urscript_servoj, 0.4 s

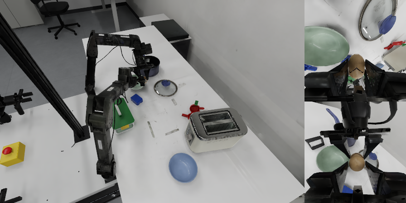R joints 60 109 81 -4 23 -13, 336 128 123, 72 47 -50, 68 -64 37, 48. L joints -10 109 99 -73 31 -54, 363 150 111, 0 -52 -86, 69 -62 37, 48. Camera 123 -568 798, 24 58 -78, 92 -39 0
servoj([1.0413, 1.9091, 1.4054, -0.0628, 0.4061, -0.2223]) # right
rq_move(117) # right
servoj([-0.1743, 1.8994, 1.7218, -1.2774, 0.5337, -0.9510]) # left
rq_move(117) # left

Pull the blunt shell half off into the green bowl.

servoj([1.0644, 1.8292, 1.3476, -0.0930, 0.4247, -0.2093]) # right
rq_move(242) # right
servoj([-0.1743, 1.8974, 1.7231, -1.2781, 0.5275, -0.9521]) # left
rq_move(242) # left
